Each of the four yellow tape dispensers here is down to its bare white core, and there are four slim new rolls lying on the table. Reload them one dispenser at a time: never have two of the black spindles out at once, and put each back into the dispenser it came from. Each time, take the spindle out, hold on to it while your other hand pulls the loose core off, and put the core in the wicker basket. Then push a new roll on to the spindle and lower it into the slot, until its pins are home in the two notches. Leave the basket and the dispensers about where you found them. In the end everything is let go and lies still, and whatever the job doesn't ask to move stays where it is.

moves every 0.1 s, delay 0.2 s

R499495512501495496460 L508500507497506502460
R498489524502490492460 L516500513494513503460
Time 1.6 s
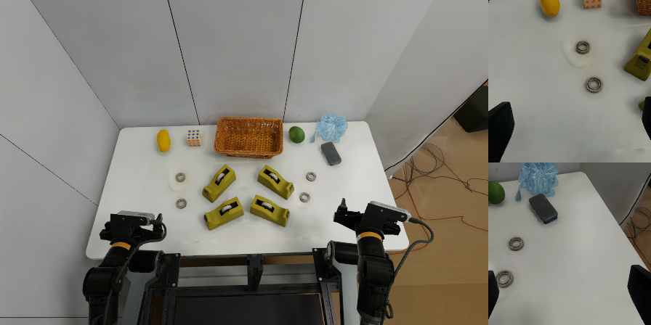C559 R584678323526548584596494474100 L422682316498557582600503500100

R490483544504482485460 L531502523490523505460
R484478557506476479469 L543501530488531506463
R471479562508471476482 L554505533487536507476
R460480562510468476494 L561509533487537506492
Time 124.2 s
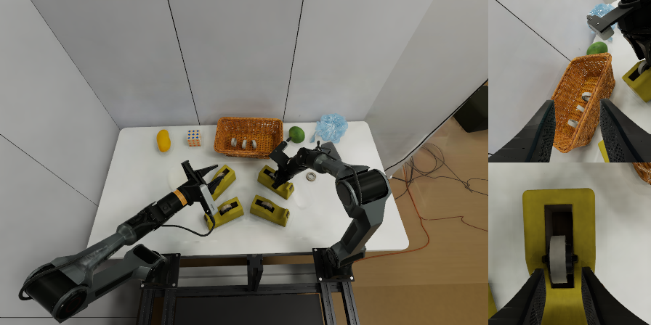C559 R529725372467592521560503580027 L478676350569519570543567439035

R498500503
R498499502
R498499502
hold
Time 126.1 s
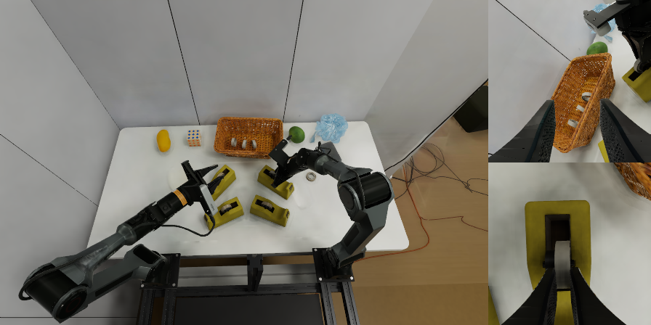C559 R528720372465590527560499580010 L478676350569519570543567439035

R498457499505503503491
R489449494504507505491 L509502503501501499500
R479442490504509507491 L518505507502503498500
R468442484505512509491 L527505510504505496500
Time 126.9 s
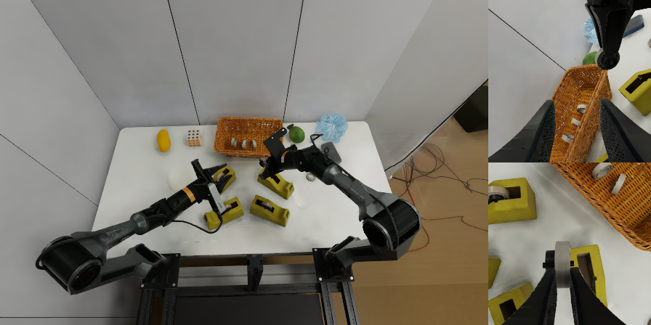C559 R513690367459579545574500567010 L487680354574514566543566439035

R482467486503508503491 L532502511506506494500
R493480492502505501491 L522500507504504496500
R501489497501503500491 L511499504503502498500
R504494500 L505499501
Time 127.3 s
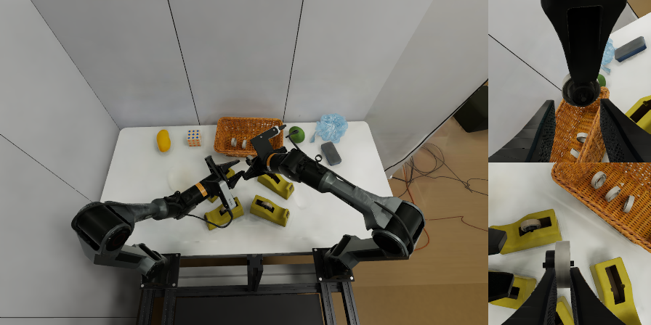C559 R504680362459575551579502561010 L496681358579505561543567440035

R505495501 L504499500
R504494501 L503500500
R504494501 L503500500
R504495501 L503500500
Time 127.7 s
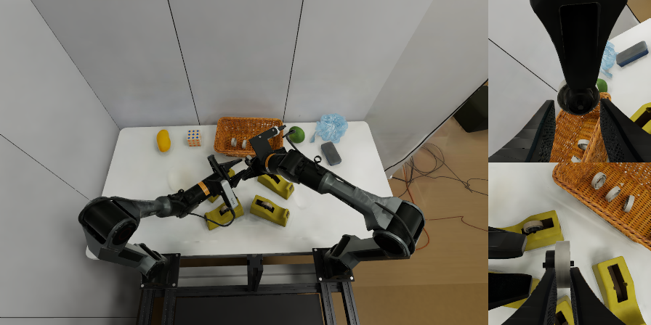C559 R504679361459576551580502560010 L497681359579503561543568440035

R503497501
R502498501
hold
hold
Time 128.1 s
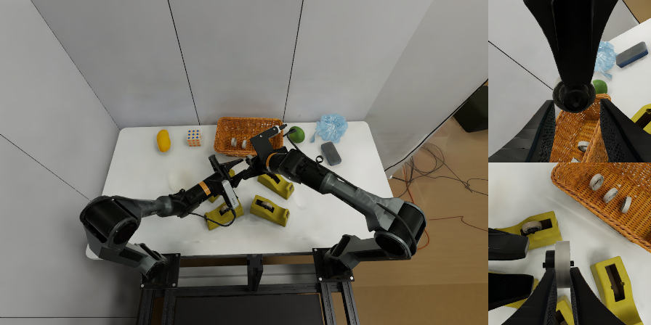C559 R505678361460575552580501560010 L497681359579503561543568441035

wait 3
L504501504
L508502509
L510502510
L510501508
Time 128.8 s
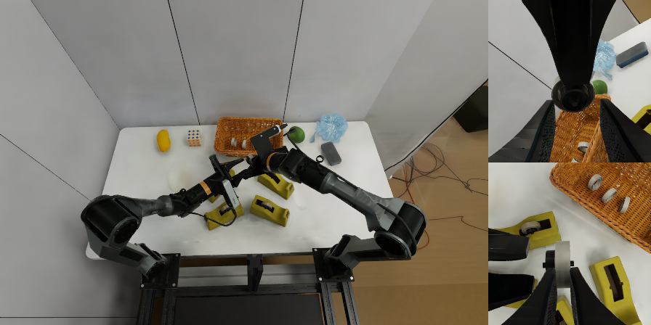C559 R505678362460575552580501560010 L499681360579503561543568441035

L506500504
L503501502
hold
hold
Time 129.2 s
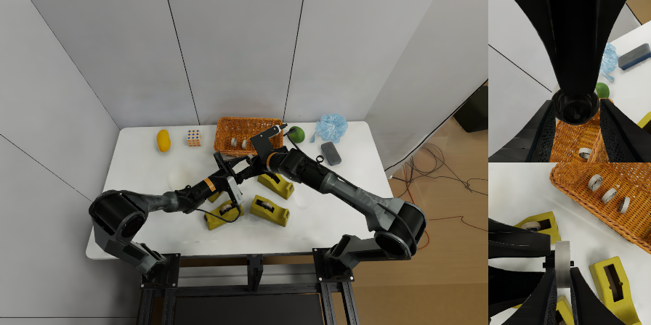C559 R505678362460575552580501560010 L501681362579503561543568441035

hold
hold
hold
L500500500499500500466
L500500500499500500466
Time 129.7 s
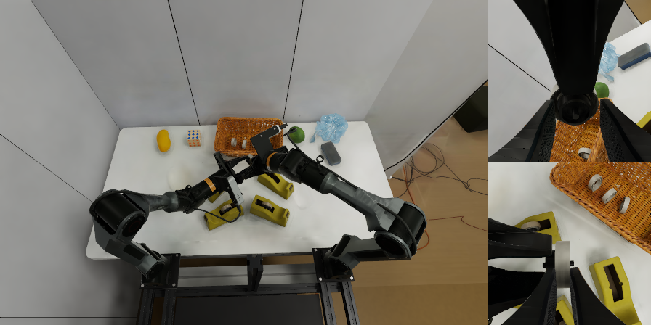C559 R505678362460575552580501560010 L501681362579503561543568441035

L500501500499500500478
L500501500500500500478
L500501500499500500478
hold
R507500505
R515500511
R526503524499501500491
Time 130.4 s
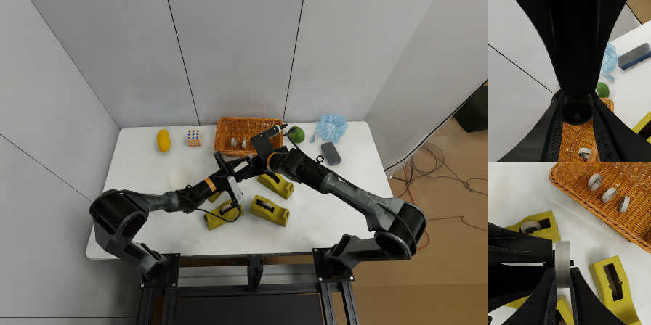C559 R506678362461576552580500560010 L501681362579503561543568441023

R532505534498502500491
R526515550496505499491
R517525562494508498491
R510534569491511497491 L488497495499498501490
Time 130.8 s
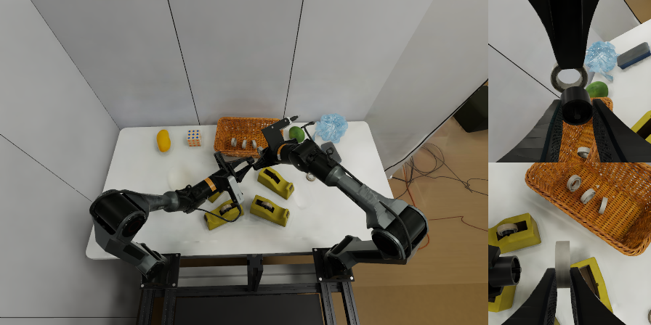C559 R516678373463576553582500557010 L501682362579503561543568440023

R508536571490513497491 L477494489498497503490
R507543567489514497491 L467493485496495505490
R508551562488516496491 L462493484495493506490
R508564549488516496491 L461494483494493507490
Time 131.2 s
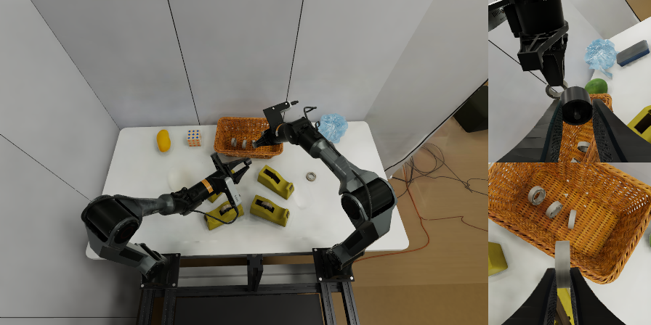C559 R518688398473582551589501546010 L496680359578506563543567440023

R507573538489515496491 L460495482494493508490
R505576523490513496491 L462496483495494508490
R502573516492511497491 L463497483495494507490
R500558511496507499491 L476500489497496505490
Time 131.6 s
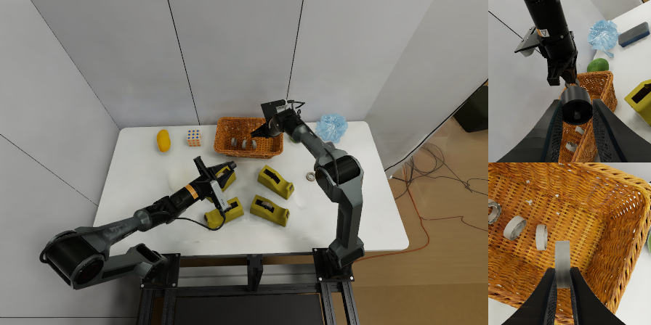C559 R520710412486589544595500531010 L483676353571515568544566439023

R498544508498504500491 L487502495498498503490
R497526505 L495502499
R498514502 L497501499
R499508500500501500519 L498501499
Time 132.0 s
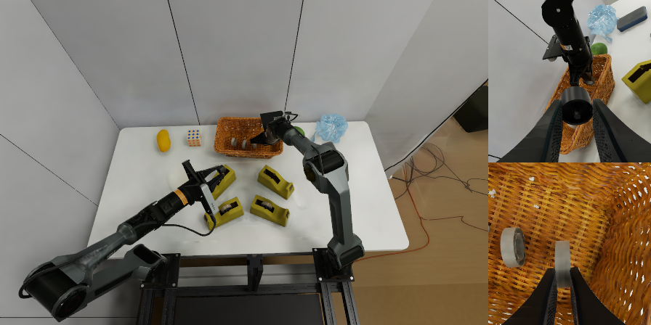C559 R521726415490591541597500525010 L478675350569520570543566439023

R499505500500501500519 L498500500
R498505499500501500513
R498506498
R499506498
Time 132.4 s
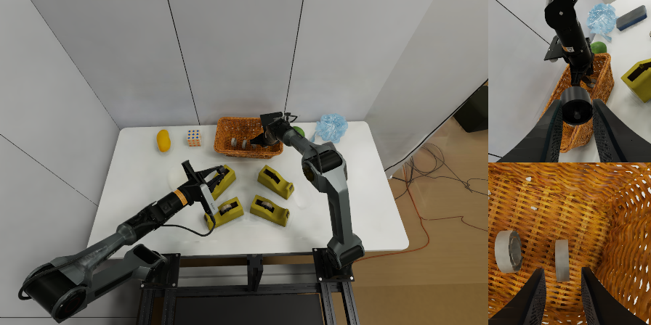C559 R521726416490590542597499524027 L478675350569520570543566439023

R499506498
R500505498
R500503498
hold
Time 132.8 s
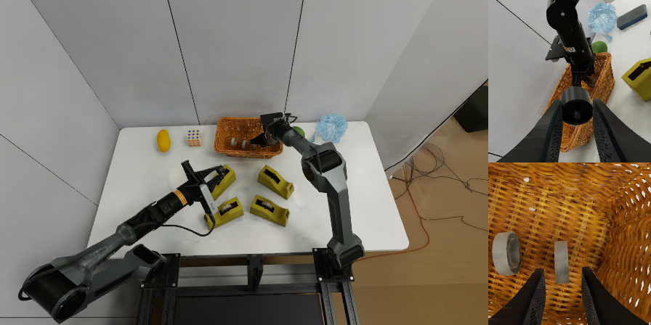C559 R521727416491590542597500523027 L478675350569520570543567439023

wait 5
R500486497
R500472494
R505452487
R509436481500499500500
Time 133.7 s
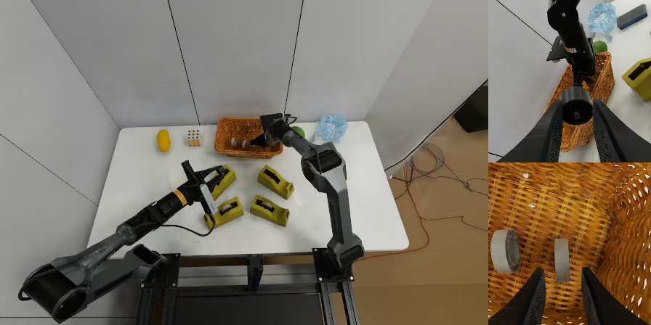C559 R521726415491591541597499523027 L477676350569520570543567439023

R527444470500500500527
R543460461499502501527
R558485457498505501513
R566500458499507501500
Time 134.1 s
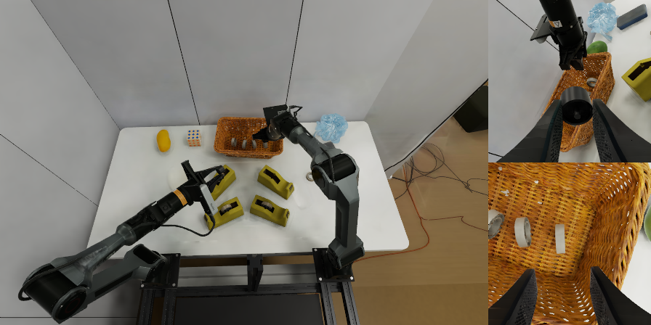C559 R527708407490590543597499524053 L477676350569520570543567439023

R566507460501508502500
R564508462502509502500
R559517465502510502500
R554526466503510501500
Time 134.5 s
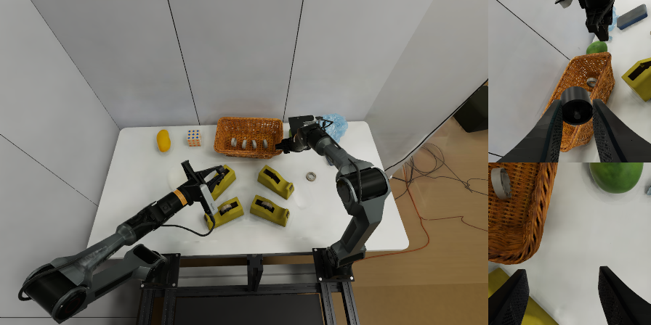C559 R550710392494591541599500515053 L477676350569520570543567439023

R541542473503508501500
R529552479503506500500
R516549489503503500500
R508544495
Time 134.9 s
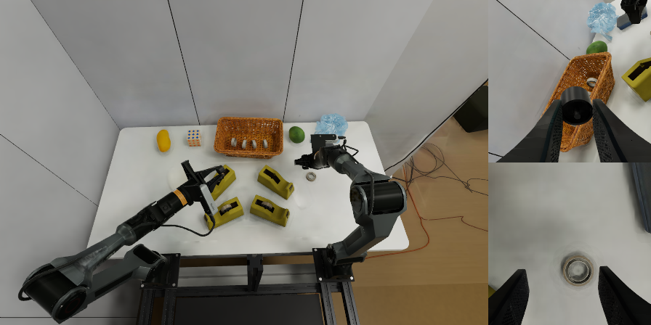C559 R565723381498590543600500505053 L477676350569520570543567439023

R504526500
R503511502
R503503502
R503501501
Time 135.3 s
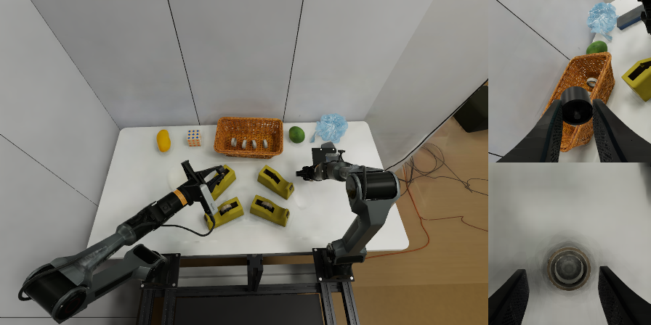C559 R567733380498590544600500505053 L477676350569520570543567439023

R503502500
R502502499
R502502500
R501501500
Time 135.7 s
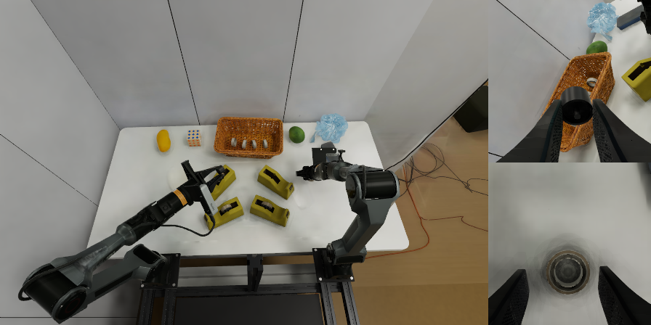C559 R567734380498589545600500505053 L477676350569520570543567439023

hold
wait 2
R502509503
R503518506500501500500
R503522506
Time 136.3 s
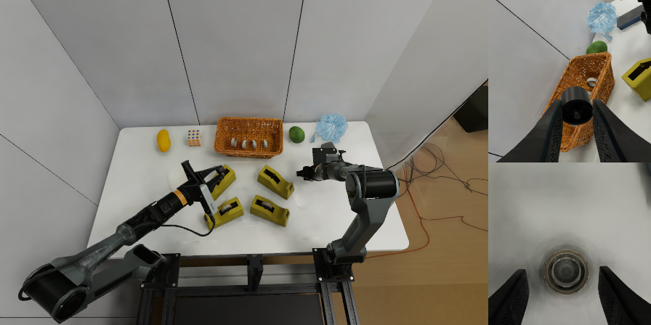C559 R567735380498590544600500504053 L477676350569520570543567439023

R501521505
R500511504
R500504502
hold
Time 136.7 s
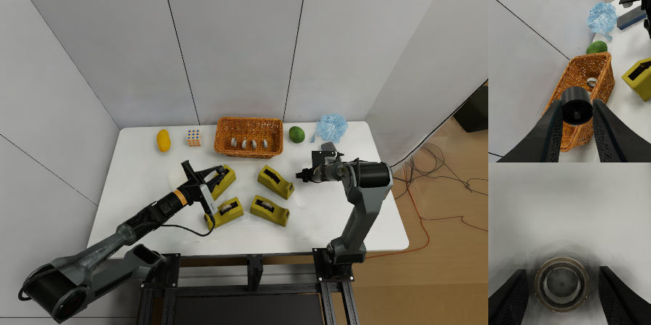C559 R568742382499590544600500503053 L477676350569520570543567439023

hold
hold
hold
R500501499500500500480
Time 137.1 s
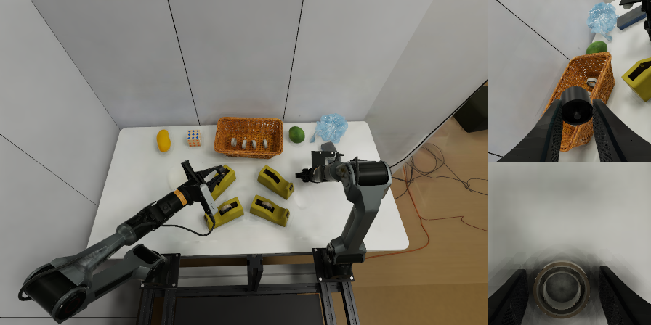C559 R568742382499589545600500503053 L477676350569520570543567439023

R500501500500500500480
R500501500500500500490
R500500500499500500493
R500501500499500500493
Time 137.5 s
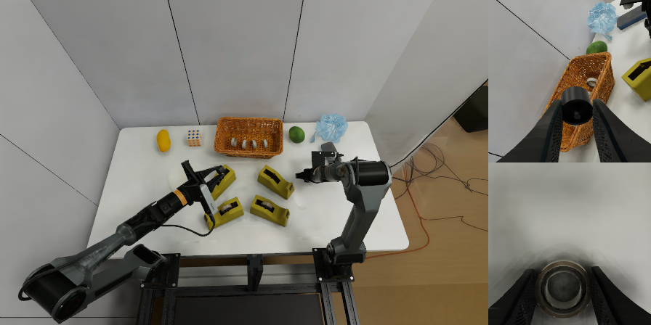C559 R568742382499589545600500503040 L477676350569520570543567439023

R500501500500500500493
R500486500503502501490
R500471501506503502490
R496448499511510508504
R492432496513516513500
R478428488511519522490
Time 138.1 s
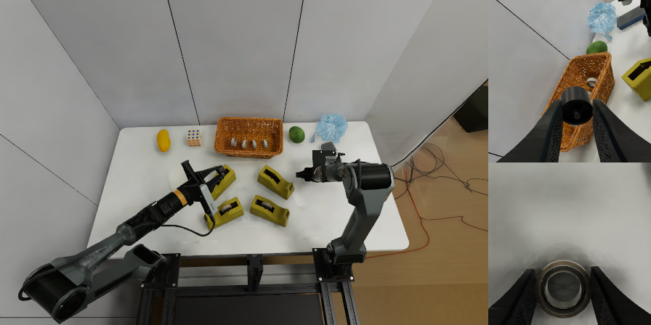C559 R568734382498587550600502501040 L477676350569520570543567439023

R466431482509519527490
R451441474503516533504
R443449469498514537500
R437454465493512541490 L508499496502505498490
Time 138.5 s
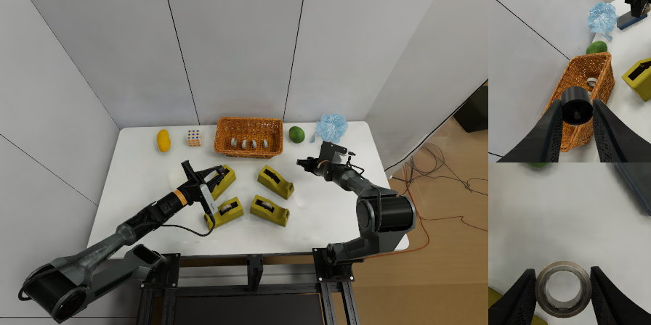C559 R560711379489578561594529480040 L477676350569520570543567439023

R435454465489511544490 L516498492504510497490
R434452466486508545504 L521497490505514495490
R433450467484506544500 L523497489506517494490
R432449466481501542490 L522497489506518494490
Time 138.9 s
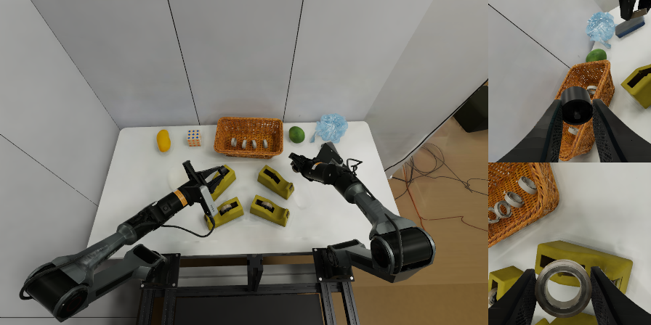C559 R541697367463574556568563462040 L481674348574515565540568439023

R431450465480498540490 L523497488506519494490
R430453464479493534504 L524496487506518494490
R430455464479489530500 L525494487506517494490
R440464469482487523490 L517494492505511496490
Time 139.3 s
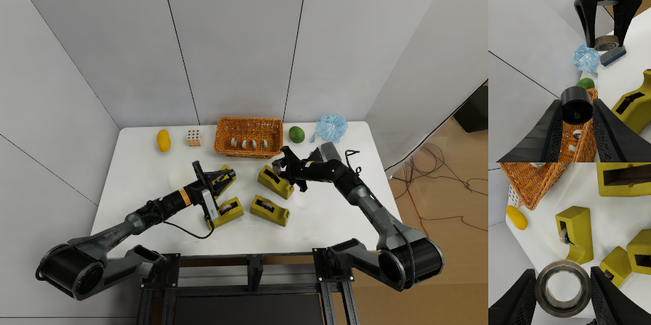C559 R520683357434563541537574444040 L488675345587508550531569435023

R449473474485487517490 L509495496504505498490
R468484482491491510504 L504497499503502499490
R483489489496495505500 L503498500
R492493494499497503490 L503498500
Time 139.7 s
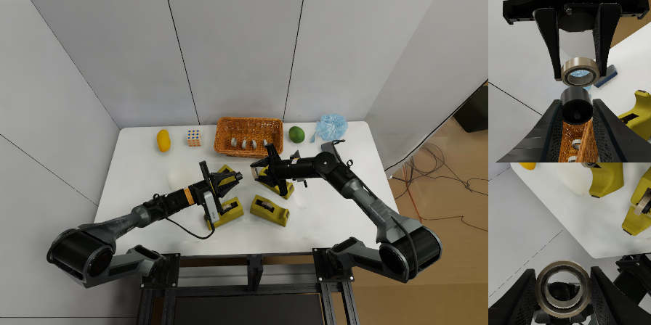C559 R504675349419554522529570435040 L492674344590503543528571435023

R494494496499498502490 L502498500
R495494496500498502504 L502498500
R495493496 L502498500
R496495496500498502490
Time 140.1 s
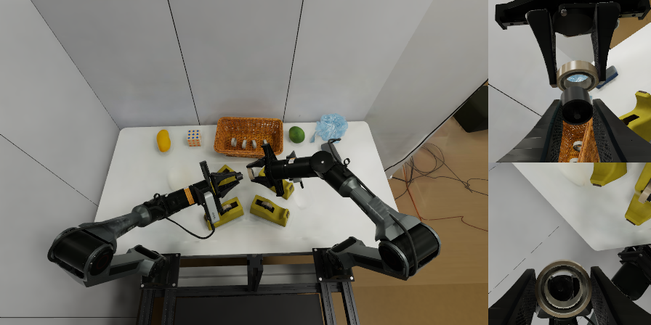C559 R503674349419554522529570435040 L492674343591503542528571436023

R497496497
R499497498500499501504
hold
R500500500501500500490
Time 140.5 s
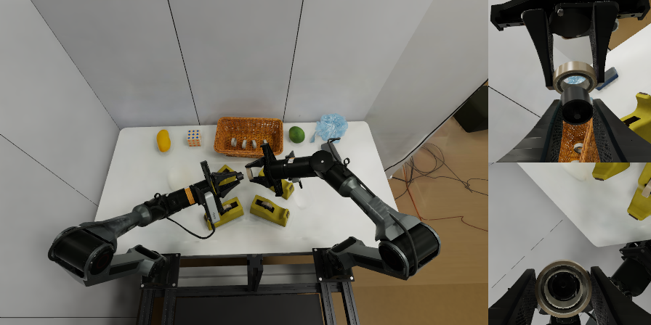C559 R502673348417553520529570434040 L492673343591502542528571436023

hold
R500500500501500500504
hold
R501500500500500500490
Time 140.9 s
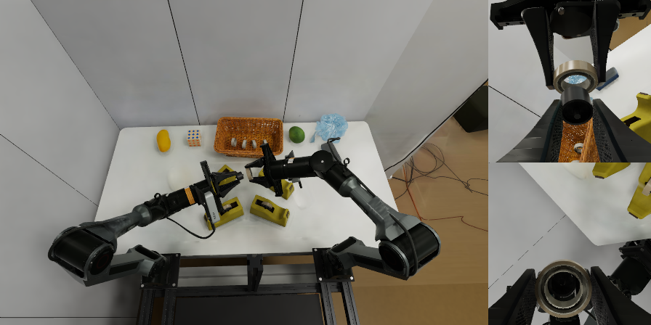C559 R502673348417553520529570435040 L492673344591502542528571436023

R496500498
R492499496500500499504
R490499496
R491499499500502500490
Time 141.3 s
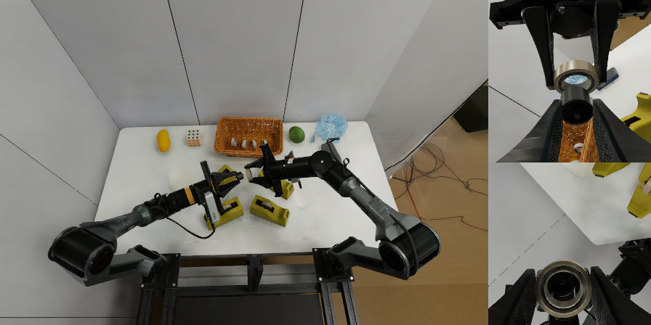C559 R500673346417552518530570435040 L492673344591502542528571436023

R495500502
R498500503501502499504
R500501503
R501501503500501499490
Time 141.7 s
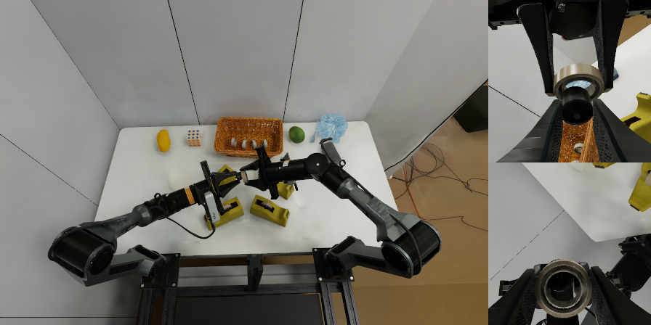C559 R498672345417552519530570435040 L492673344591502542528571436023

R501501502
R500501502501501499504
R500501502
R500500502500501500490
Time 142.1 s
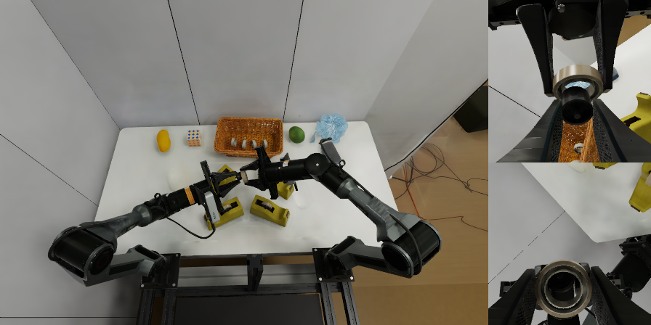C559 R498673345417553519530570435040 L492673344591502542528571436023

hold
R500500501500500500504
R500501503
R499503506500500500490
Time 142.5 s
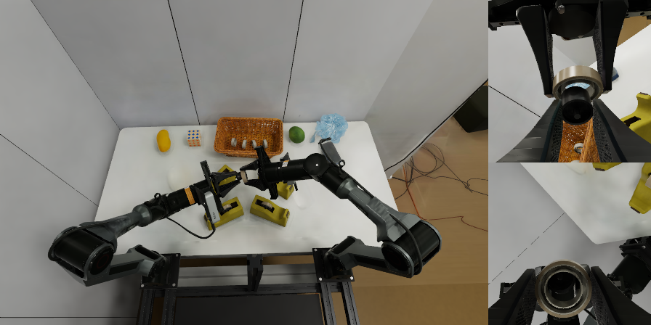C559 R498673345417553519530570435040 L492673344591502542528571436023

R497505506
R496505506500500500504
R495504503499498502500
R494502501499497503490
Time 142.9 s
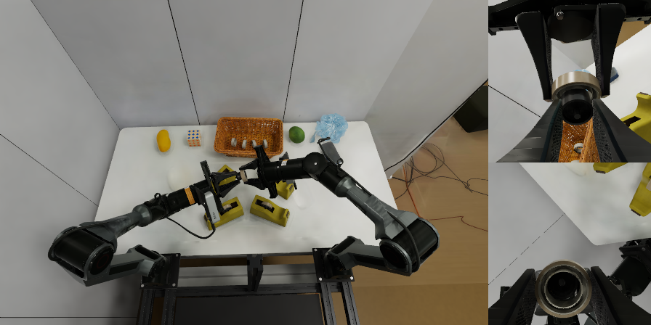C559 R497674347418553519530570435040 L492673344591502542528571436023

R493502498496491508490
R493501497494486513504
R492500495493483516500 L501499498
R490498493493483516490 L501498497
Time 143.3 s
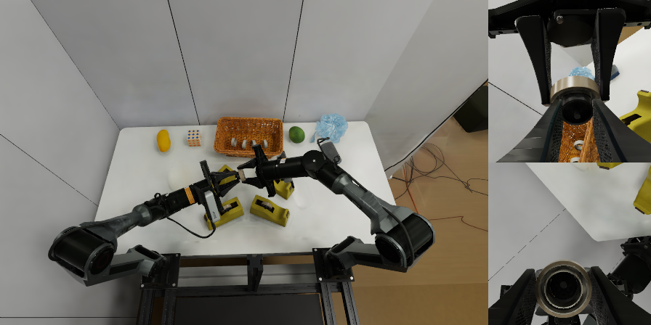C559 R495674347413548512530570436040 L492674344590503543528571436023

R493497494495489511490 L501498497
R496497495497494507504 L501498498
R498498497499497503500 L501498498
R499499498499498502490
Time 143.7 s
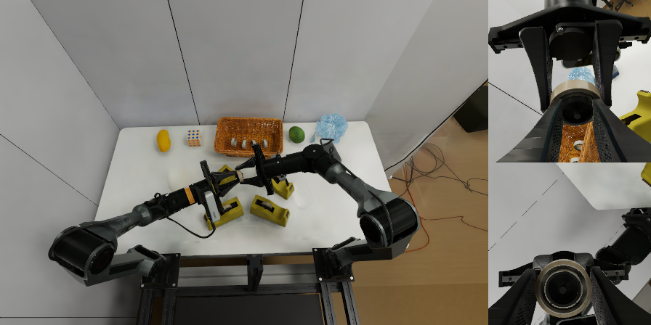C559 R493674346407538498530570435040 L492674344591502542528571436023

R499499498
R499499498499499502504
R499499498
R499499499499499501490
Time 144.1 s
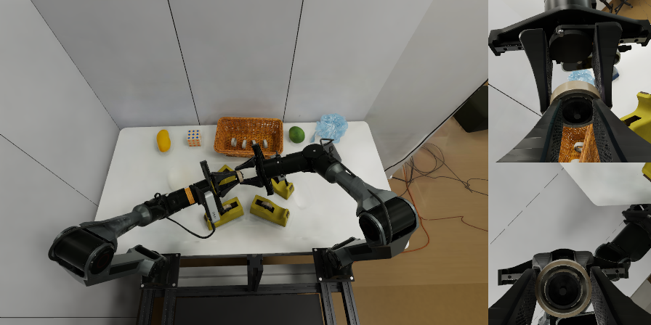C559 R493674346407537497530570436040 L492673344591502542528571436023

hold
R500500499499500500504
R500500500500500500515
R500499500500500500514
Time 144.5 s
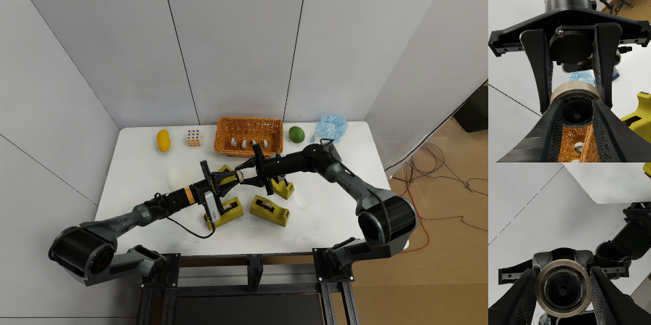C559 R493674346407536496530570435040 L492673344591502542528571436023

R500499500500500500509
L498501503
R510498502501504500500 L498502505
R520496505502508500500 L499502506499498500490
